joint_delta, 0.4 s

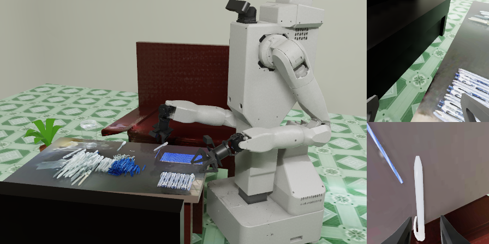R joints 5 8 -7 108 113 -41 95, 450 -274 38, 11 -23 -97, 61 -75 25, 32. L joints -32 3 3 -125 4 27 0, 437 258 131, 92 2 -40, 2 -100 -1, 89. Camera 987 1650 880, -31 -89 -34, -94 33 0

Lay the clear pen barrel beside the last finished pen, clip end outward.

R499507500486487496492499
